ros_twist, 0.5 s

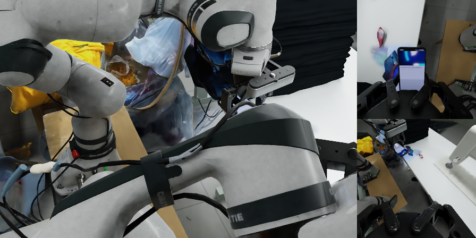R 278 -370 936, 30 46 -84, 83 -55 0, 89. L 375 21 814, 5 -4 -100, -99 -15 -4, 77. Camera -49 -618 1465, 26 70 -67, 94 -35 0

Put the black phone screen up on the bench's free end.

right_twist: {linear: {x: 0.000, y: 0.000, z: 0.000}, angular: {x: 0.00, y: 0.00, z: 0.00}}
right_gripper: {position: 0.089}
left_twist: {linear: {x: -0.126, y: 0.019, z: -0.004}, angular: {x: -0.01, y: -0.03, z: -0.14}}
left_gripper: {position: 0.037}
